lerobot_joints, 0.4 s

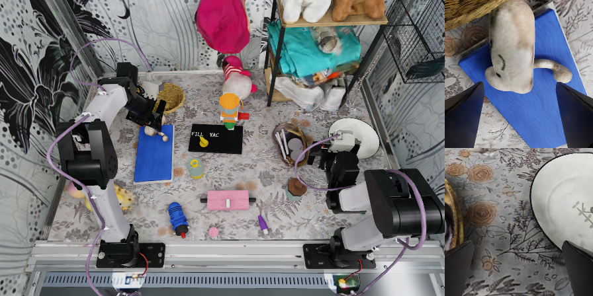R joints 1 89 9 65 8 0, 340 -326 47, 96 -13 -26, -12 -99 4, 90. L joints 1 117 95 -50 14 22, 431 290 80, 31 -22 -92, -41 -91 8, 72. Camera -117 6 852, 50 3 -86, 1 -100 -3
{"right_j1.pos": 0.8, "right_j2.pos": 89.2, "right_j3.pos": 8.6, "right_j4.pos": 65.1, "right_j5.pos": 8.4, "right_j6.pos": 0.0, "right_grip.pos": 100, "left_j1.pos": 0.8, "left_j2.pos": 116.6, "left_j3.pos": 94.6, "left_j4.pos": -50.3, "left_j5.pos": 14.5, "left_j6.pos": 22.3, "left_grip.pos": 80}

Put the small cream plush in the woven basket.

{"right_j1.pos": 0.8, "right_j2.pos": 89.2, "right_j3.pos": 8.6, "right_j4.pos": 65.1, "right_j5.pos": 8.4, "right_j6.pos": 0.0, "right_grip.pos": 100, "left_j1.pos": -0.4, "left_j2.pos": 117.4, "left_j3.pos": 90.6, "left_j4.pos": -39.3, "left_j5.pos": 11.2, "left_j6.pos": 18.4, "left_grip.pos": 80}
